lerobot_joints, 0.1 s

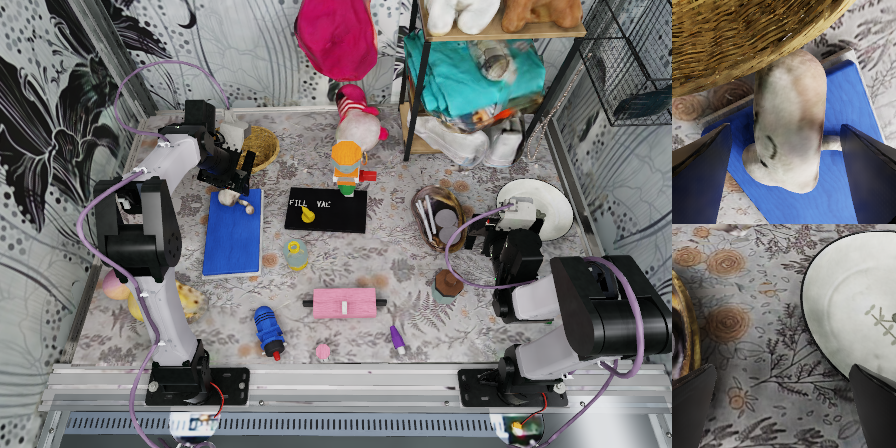R joints 1 89 9 65 8 0, 340 -326 47, 96 -13 -26, -12 -99 4, 90. L joints 0 119 91 -40 13 19, 455 287 57, 39 -20 -90, -38 -93 4, 72. Camera -117 6 852, 50 3 -86, 1 -100 -3
{"right_j1.pos": 0.8, "right_j2.pos": 89.2, "right_j3.pos": 8.6, "right_j4.pos": 65.1, "right_j5.pos": 8.4, "right_j6.pos": 0.0, "right_grip.pos": 100, "left_j1.pos": -0.2, "left_j2.pos": 118.7, "left_j3.pos": 91.4, "left_j4.pos": -39.9, "left_j5.pos": 12.8, "left_j6.pos": 19.2, "left_grip.pos": 80}

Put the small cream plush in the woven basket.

{"right_j1.pos": 0.8, "right_j2.pos": 89.2, "right_j3.pos": 8.6, "right_j4.pos": 65.1, "right_j5.pos": 8.4, "right_j6.pos": 0.0, "right_grip.pos": 100, "left_j1.pos": -0.7, "left_j2.pos": 119.4, "left_j3.pos": 89.5, "left_j4.pos": -36.1, "left_j5.pos": 11.3, "left_j6.pos": 18.1, "left_grip.pos": 80}
